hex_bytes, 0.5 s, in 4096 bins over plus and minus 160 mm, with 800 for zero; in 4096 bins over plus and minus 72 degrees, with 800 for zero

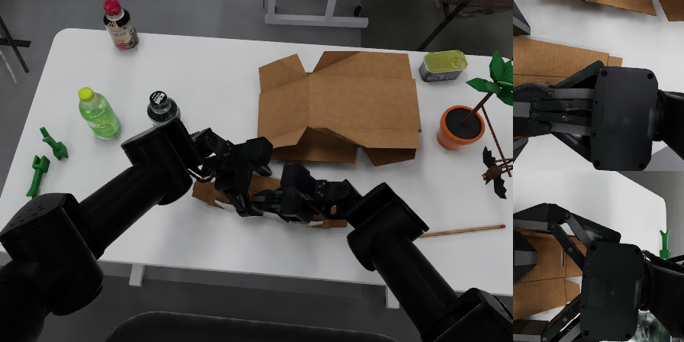R 6 875 302, -82 55 18, 21 -1 98, 0. L 18 883 318, 64 74 -20, -20 -9 -97, 92. Camera 896, 0 92 39, 100 0 0

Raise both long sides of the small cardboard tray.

7FE8007FC800800800FFF8288117B08328038293A2
